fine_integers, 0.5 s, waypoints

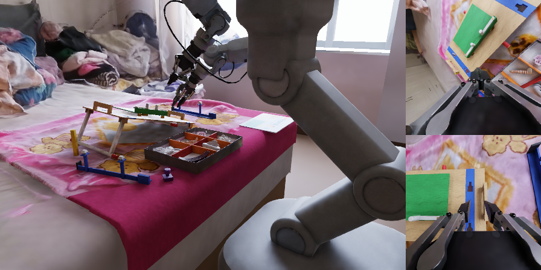R 588 -141 88, 51 27 -81, 1 -95 -31, 36. L 436 54 237, 50 40 -77, -58 -50 -64, 0. Camera -461 948 466, 59 -73 -33, -78 -63 0
58848,-14147,8812,-27315,1106,-7565,3557,43599,5390,23675,-22637,10486,-4038,0

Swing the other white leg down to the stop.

61692,-16254,8764,-27522,1157,-7466,3600,43599,5390,23675,-22644,10473,-4037,0
